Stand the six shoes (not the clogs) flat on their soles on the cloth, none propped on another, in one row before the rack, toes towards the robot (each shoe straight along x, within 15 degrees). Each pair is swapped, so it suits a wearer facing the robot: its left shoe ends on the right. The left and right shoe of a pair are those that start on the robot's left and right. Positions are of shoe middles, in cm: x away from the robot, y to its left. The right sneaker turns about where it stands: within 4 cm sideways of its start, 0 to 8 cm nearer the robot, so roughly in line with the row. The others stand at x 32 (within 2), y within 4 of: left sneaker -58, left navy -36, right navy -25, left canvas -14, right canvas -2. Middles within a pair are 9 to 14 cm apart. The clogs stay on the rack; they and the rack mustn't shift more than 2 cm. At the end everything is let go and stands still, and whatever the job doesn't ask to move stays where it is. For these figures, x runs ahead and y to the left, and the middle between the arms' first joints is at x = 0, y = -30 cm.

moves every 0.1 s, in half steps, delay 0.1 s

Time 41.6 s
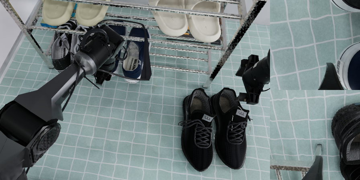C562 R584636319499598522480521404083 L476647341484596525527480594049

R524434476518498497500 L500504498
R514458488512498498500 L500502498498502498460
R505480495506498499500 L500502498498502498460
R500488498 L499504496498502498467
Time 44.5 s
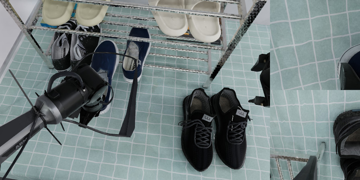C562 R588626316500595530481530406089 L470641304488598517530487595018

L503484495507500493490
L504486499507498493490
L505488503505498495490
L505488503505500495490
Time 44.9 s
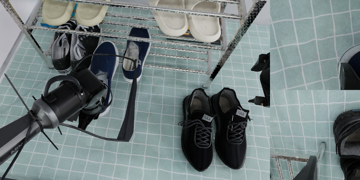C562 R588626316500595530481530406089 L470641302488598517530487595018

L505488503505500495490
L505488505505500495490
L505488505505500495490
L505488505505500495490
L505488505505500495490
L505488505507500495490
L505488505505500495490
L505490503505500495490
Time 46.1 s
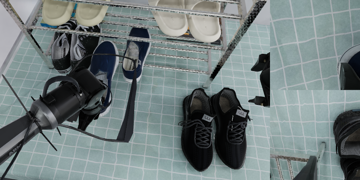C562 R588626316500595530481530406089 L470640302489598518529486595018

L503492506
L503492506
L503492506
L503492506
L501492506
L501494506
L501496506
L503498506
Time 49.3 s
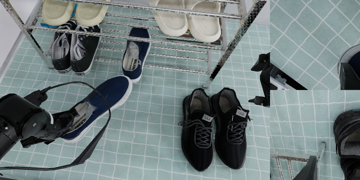C562 R588626316500595530481530406089 L450636284498599514586495551018

L540506512494552499490
L548506520496552499490
L557506525497552496490
L561504528499552496490
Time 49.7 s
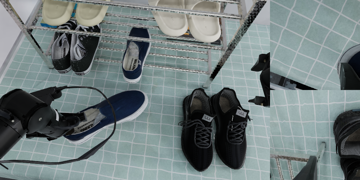C562 R588626316500595530481530406089 L454637285500599511597497526018

L564506530499552494490
L566506532499552494490
L568506531499552494490
L572506533501554494490
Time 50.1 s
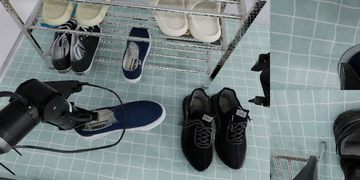C562 R588626316500595530481530406089 L462637290505599510600496497018

L572506533501554494490
L574506532501554494490
L574506530501552494490
L574508530501552492490
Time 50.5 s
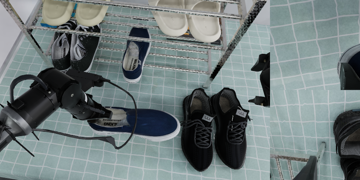C562 R588626316500595530481530406089 L472638297509599509594494468018

L574508530503552491490
L574508530503552491490
L576506530505552491490
L576506530505552491490
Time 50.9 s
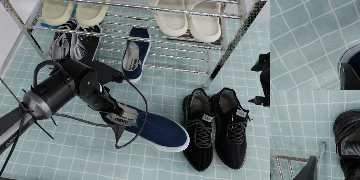C562 R588626316500595530481530406089 L482639303514599508581493442018

L576508528505552491490
L576508528505550491490
L575510526505550491490
L575508526505550491490
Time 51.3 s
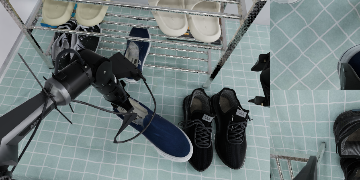C562 R588626316500595530481530406089 L492640309520598508561494421018

L575508524507550491490
L575510522507550491490
L572510521507550491490
L572510521507550491490
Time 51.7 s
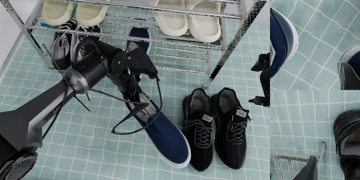C562 R588626316500595530481530406089 L503641316525596508536498407018

L570512519507550491490
L569512515505550491490
L567514511505550491490
L566516509507550491490
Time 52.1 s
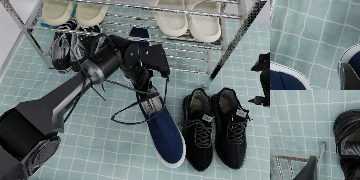C562 R588626316500595530481530406089 L513643323532595507509505401018

L564518508507548493490
L562520508507546493490
L560524506507542493490
L557526503505540493490
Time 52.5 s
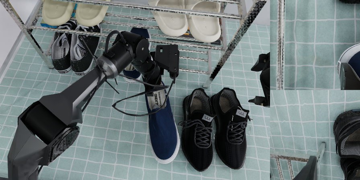C562 R588626316500595530481530406089 L523646329537593507484513402018

L551530500503532495490
L548534496501526496490
L533540491496518499490
L520542487492510499490
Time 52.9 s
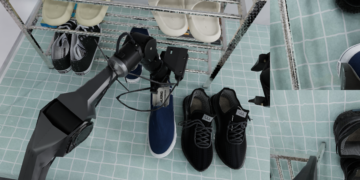C562 R588626316500595530481530406089 L530650332540591506468520407018

L512544486488504502490
L510542486488502500490
L510532486490502500490
L510530486490502500490
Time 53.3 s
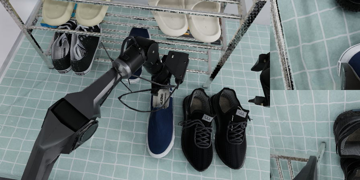C562 R588626316500595530481530406089 L531656332539592504465519408018

L512536488490500500490
L512538486490500502490
L512538484490500502490
L514540484490502502490
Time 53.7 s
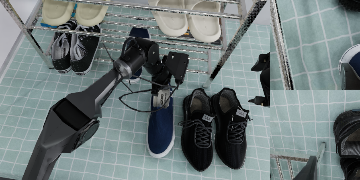C562 R588626316500595530481530406089 L531657333539592504465519408017

L514544484490502502490
L514544484490502502490
L513540482490500502490
L511536480490500502490
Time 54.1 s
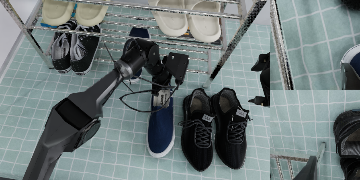C562 R588626316500595530481530406089 L532659334539592504465519408016

L511534478490500502530
L511534478490502502530
L511534478488502502523
L503534479488502504505
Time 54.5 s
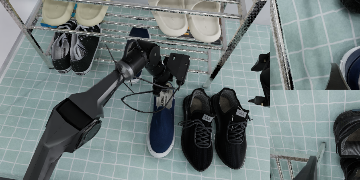C562 R588626316500595530481530406089 L533659333540592504465520408043

L501530482488500504500
L501526482490500504500
L501526482490500504500
L501526482490502504500
L501524482490502504500
L501524482490502504500
L501524482490502504500
L501526482490502504500
L501524482490502504500
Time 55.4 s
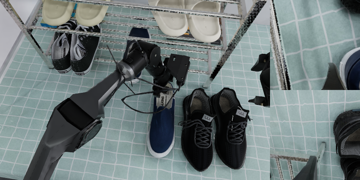C562 R588626316500595530481530406089 L533661333540592504465519408045

L501522482490500504500
L501518484490500502500
L501516484492500501500
L499516484492502501500
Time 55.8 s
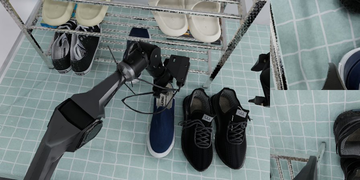C562 R588626316500595530481530406089 L533661333539592503465518408045

L500518486492502503500
L500516486492502503500
L500516486492502503500
L500516486492502503500
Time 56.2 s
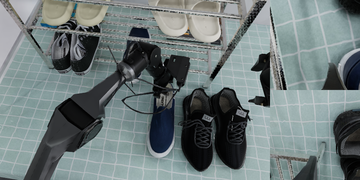C562 R588626316500595530481530406089 L533662333539592502465517408045

L500516486494500503500
L500516486494500503500
L500518486492500503500
L500514488494500501500
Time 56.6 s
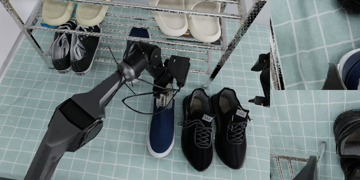C562 R588626316500595530481530406089 L533662332539592502465517408045

L498514488494500501500
L498514488494500503500
L498512490
L500510490
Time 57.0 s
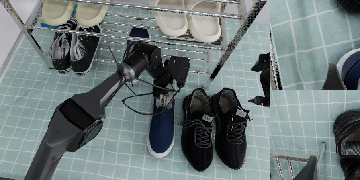C562 R588626316500595530481530406089 L533662332539592502465516408045

L500510490
L500510490
L500510490
L500510490
L498510490
L498510490
L499510492
L498510490
L498510490
L494488491
L488466490
L479432485498500498500
L471404484501500496500
L455404485508500499500
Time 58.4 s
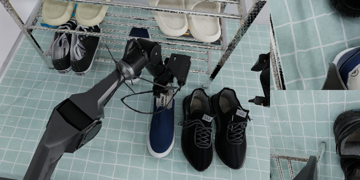C562 R588626316500595530481530406089 L533656331539592501465516408045

L441418489513498504500
L426444492515498516500
L419460499520500523500
L412472506523500529500
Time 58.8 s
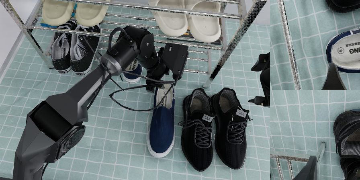C562 R588626316500595530481530406089 L525640329538592509465523409045

L406478507524500533500
L430490507516500524500
L433494509514502524500
L435496509514502526500
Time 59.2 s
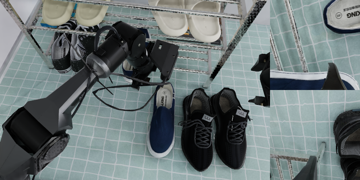C562 R588626316500595530481530406089 L513634330525595521461529413045

L432498507515502528500
L450500504509500521500
L456502503507500517500
L462504500505500515500
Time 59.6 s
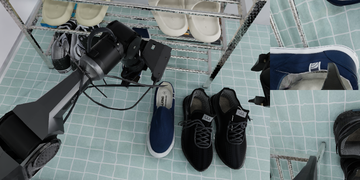C562 R588626316500595530481530406089 L504632332515595528457532415045

L462504500505500517500
L465504500505500515500
L469506499504500513500
L471508497502500514500
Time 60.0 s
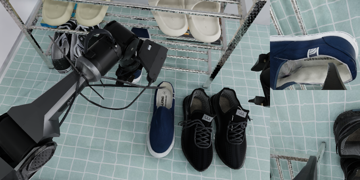C562 R588626316500595530481530406089 L500631333509594532455533417045

L475506496502500512500
L475506498502500512500
L479506495502500510500
L485508494499500508500
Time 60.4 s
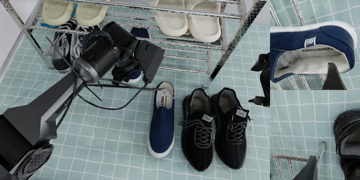C562 R588626316500595530481530406089 L496630333505594535454533418045

L491508493499502506500
L493508495
L493508495
L493510495
L493510495
L493510495
L493508495
L495508495
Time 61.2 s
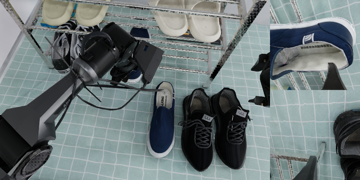C562 R588626316500595530481530406089 L495631333503594535453533418045

L495506497
L497506496
L497506496
L497506496
L497506496
L497506496
L497504496
hold
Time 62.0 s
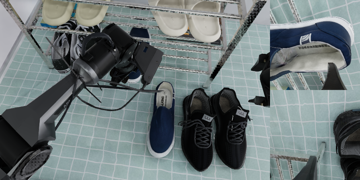C562 R588626316500595530481530406089 L495631333502594535453532418045

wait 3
L499526506494498503500
L500552512488496504500
L499568516487496506500
L499572520487496506500
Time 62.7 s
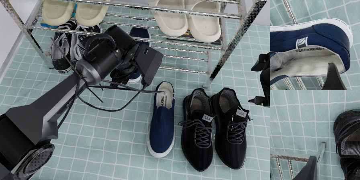C562 R588626316500595530481530406089 L495635333500595532452528417045

L500566522488498504500
L502564522488498504500
L503544516492498501500
L504524510
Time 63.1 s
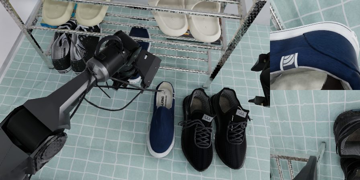C562 R588626316500595530481530406089 L494646335495596526452521415045

L505510505498498498460
L505506503497498496460
L504508501498498498470
L503500506499498496486
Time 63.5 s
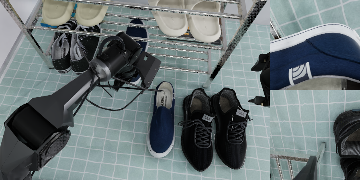C562 R588626316500595530481530406089 L494648335494597524451518415016

L505494507501498496486
L505490507503498495486
L502474489
L497460472
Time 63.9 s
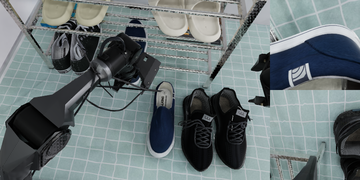C562 R588626316500595530481530406089 L493649335494597523451517415015

L493460446504498497490
L493462430506496497490
L493468430508496497490
L493472434510496496490
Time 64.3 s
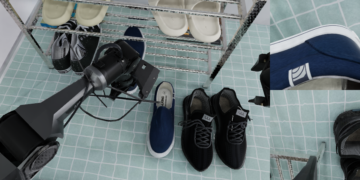C562 R588626316500595530481530406089 L491647324492598520451514414015

L492472440512496496490
L495472446512496496490
L499474468509496494490
L500476476509496494490
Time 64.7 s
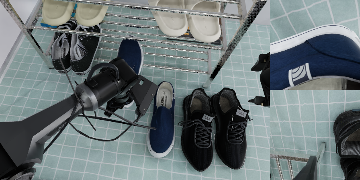C562 R588626316500595530481530406089 L488645311489597521451513414015

L501476480509496494490
L500476478509496494490
L503478481509498494490
L502480488509498494490
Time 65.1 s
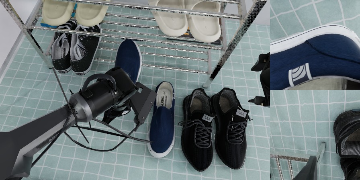C562 R588626316500595530481530406089 L487643306489597522451514414015

L503480493507496495490
L503480495507496495490
L503480495507496495490
L503482493507498495490
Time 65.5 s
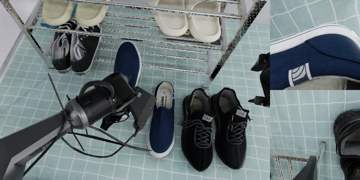C562 R588626316500595530481530406089 L487643302489597522451514414015

L501484496507498495490
L502484502507496495490
L505484507507496495490
L506484511507496495490
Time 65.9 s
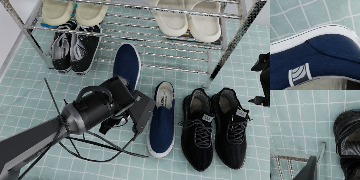C562 R588626316500595530481530406089 L486642300489597523451514414015

L506484511507498495490
L506484511507498495490
L506484511507498495490
L506484511507498495490
L506484511507498495490
L508486511505498495490
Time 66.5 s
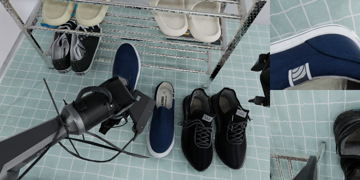C562 R588626316500595530481530406089 L486642300489597523451515414015

L508490509
L507492507
L507494507
L507494507
L507494507
L507494505
L507494507
L505494505
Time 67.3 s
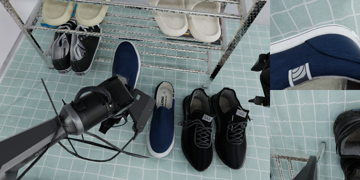C562 R588626316500595530481530406089 L486641301490596525452517414015

L505496505
L505496503
L505496503
L505496503
L503496504
L505496503
L503496504
L503496504
L503496504
L503496504
L503498504
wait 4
L514500498499486494490
L525504492498470490490
L535508488496460487490
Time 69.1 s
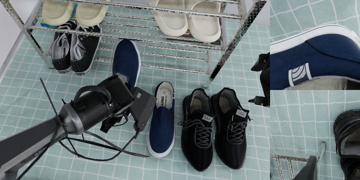C562 R588626316500595530481530406089 L488640302491596526456519412015

L538512482491456485490
L537514480490454486490
L537514478490454487490
L535514478490454487490
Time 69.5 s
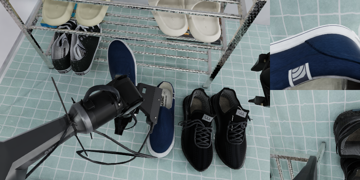C562 R588626316500595530481530406089 L494641300494597523480522404015

L533512478490454489490
L529512479490454489490
L527512479490454489490
L525514482488454490490
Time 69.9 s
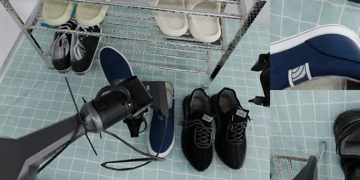C562 R588626316500595530481530406089 L500641299497598520507520402015

L524514484489454492490
L520514487489454492490
L516516487489452492490
L511516490489452492490
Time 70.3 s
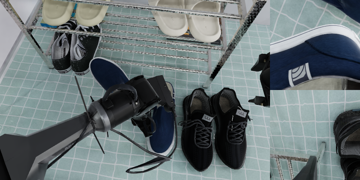C562 R588626316500595530481530406089 L505642298499599517534516407015

L509514494487452494490
L506514499487452494490
L501514504487452494490
L495516505487452494490
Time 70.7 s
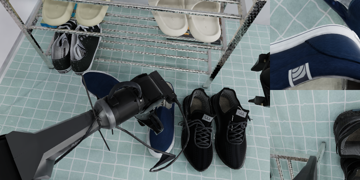C562 R588626316500595530481530406089 L508643298502599514558510419015

L491518508487450494490
L491516508487450494490
L493516509487450494490
L494516511487450494490
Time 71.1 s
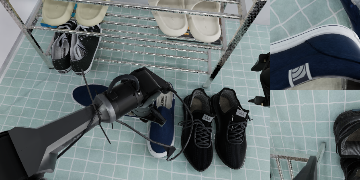C562 R588626316500595530481530406089 L508644300503599511579504439015

L492516511487450494490
L492516511485450494490
L492518511485450494490
L492518511485452496490
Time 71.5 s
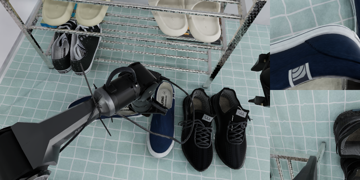C562 R588626316500595530481530406089 L507645303506599509593498463015

L490518512483452497490
L490518512483452497490
L489518510483450497490
L487518508481450497490
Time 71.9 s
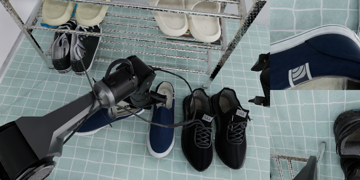C562 R588626316500595530481530406089 L507646307508599507599492490015

L487518508481450497490
L489518508481450497490
L489520506481450497490
L489520506481450497490
